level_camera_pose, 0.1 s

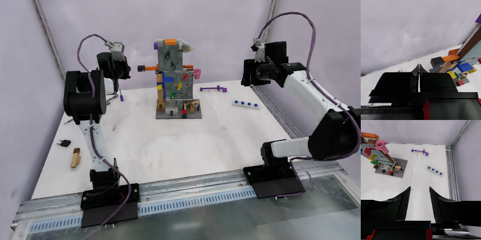R 290 457 822, -20 44 88, 98 0 22, 54. L -245 462 954, 24 -1 97, 97 -2 -24, 0. Camera 727, 0 63 77, 100 0 0
R573614455480544588598500522054 L439616489524499597597498476000

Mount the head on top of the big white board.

L440617490523498597597500477000
